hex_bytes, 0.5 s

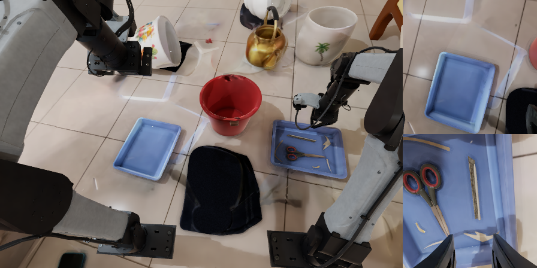R 356 577 381, -3 100 1, 42 0 91, 33. L -215 311 394, -8 87 48, 99 11 -2, 98. Camera 712, -8 85 52, 100 9 0

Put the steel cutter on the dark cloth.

7F98309158197DA79BACC9A87B568F78B920796002
